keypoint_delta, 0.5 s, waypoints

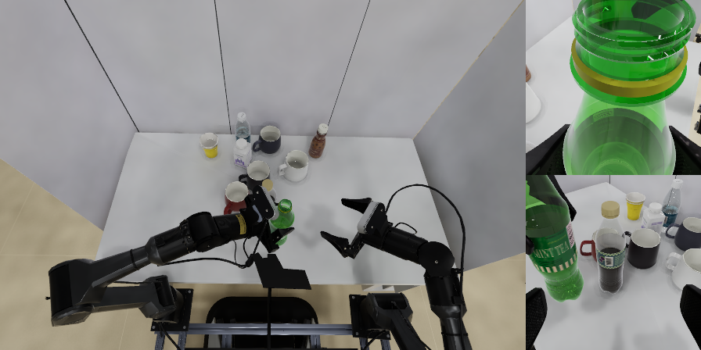R 197 633 253, -73 41 54, 59 -1 81, 99. L 66 644 256, 78 52 35, 40 1 -91, 61. Camera 921, 2 86 51, 100 -3 0

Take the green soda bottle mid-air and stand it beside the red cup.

R500501502498501497505502503 L366498551424499642422501536
